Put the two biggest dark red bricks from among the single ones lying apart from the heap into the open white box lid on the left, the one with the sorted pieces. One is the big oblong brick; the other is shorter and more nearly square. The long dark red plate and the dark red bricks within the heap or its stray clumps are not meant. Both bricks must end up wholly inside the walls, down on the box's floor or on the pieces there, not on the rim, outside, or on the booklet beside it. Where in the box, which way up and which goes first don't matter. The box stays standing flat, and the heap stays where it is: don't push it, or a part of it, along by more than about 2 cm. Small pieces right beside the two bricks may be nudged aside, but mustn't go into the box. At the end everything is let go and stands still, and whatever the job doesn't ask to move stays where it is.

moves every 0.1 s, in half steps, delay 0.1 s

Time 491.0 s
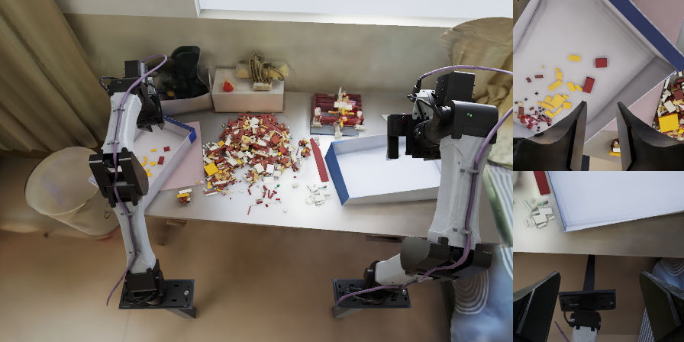C559 R591666357502589545600500495087 L410707412485590542597504525031

L500524500
L500522500
L500522500
L500522500
L500520500
L500518502
L498512504
L500508504
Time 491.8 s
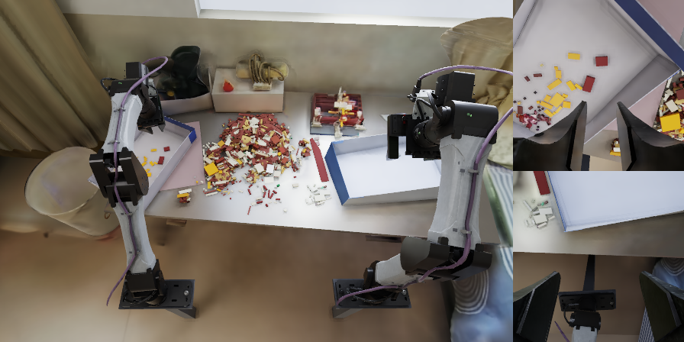C559 R591666357502589545600500495087 L410709412486591539597504525031

L498504504
L500500504
L498498504
L498498504
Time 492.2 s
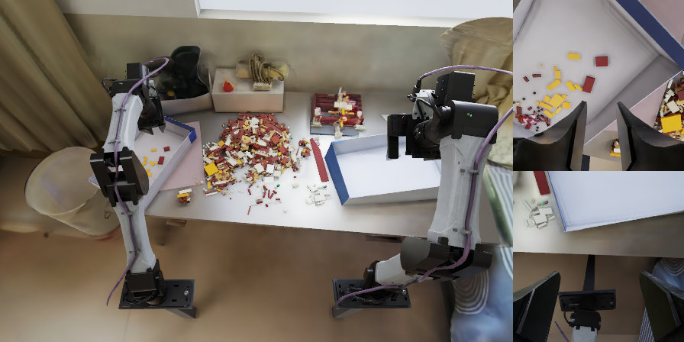C559 R591666357502589545600500495087 L410709412486591539597505525031

L500498504
L500498504
L500498504
L498498504
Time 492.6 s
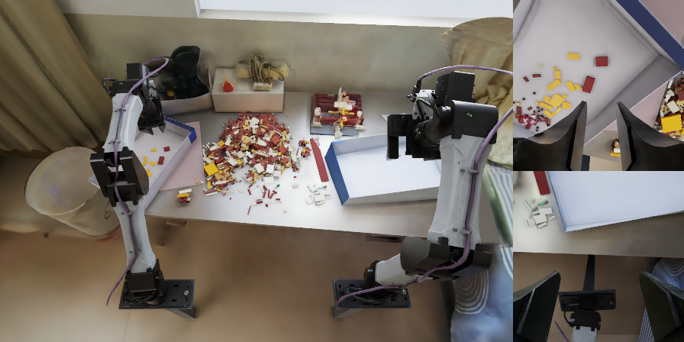C559 R591666357502589545600500495087 L410710412486591539597505525031

L500498504
hold
hold
hold
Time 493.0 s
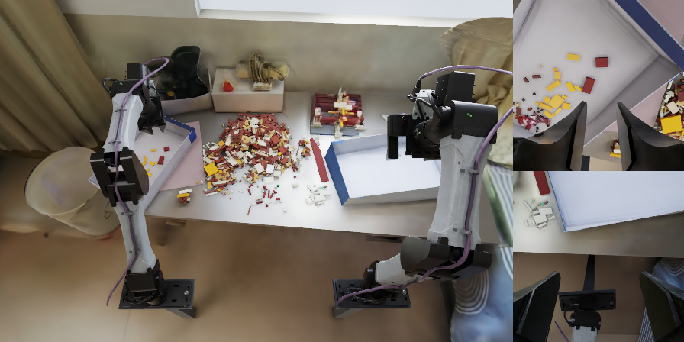C559 R591666357502589545600500495087 L410710412486591539597505525031

hold
hold
hold
